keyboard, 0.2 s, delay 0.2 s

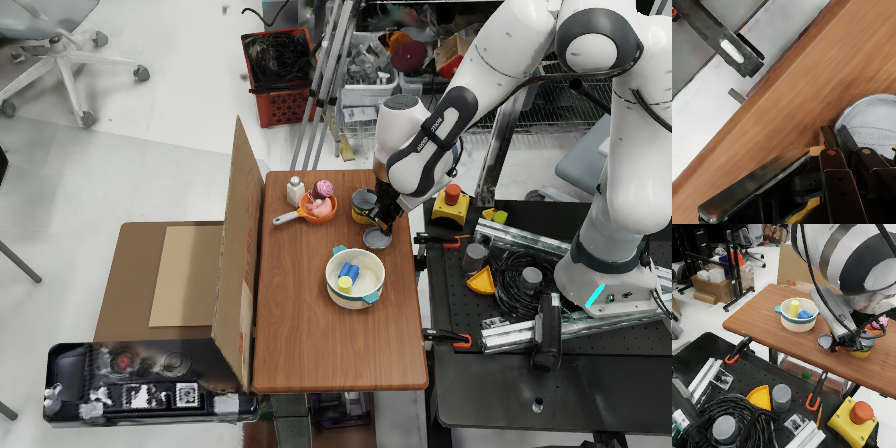R 115 1166 959, -3 99 -12, -70 -11 -71, 6. Camera 1188, 0 77 64, 100 0 0

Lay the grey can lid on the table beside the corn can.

> d1 r1 z16
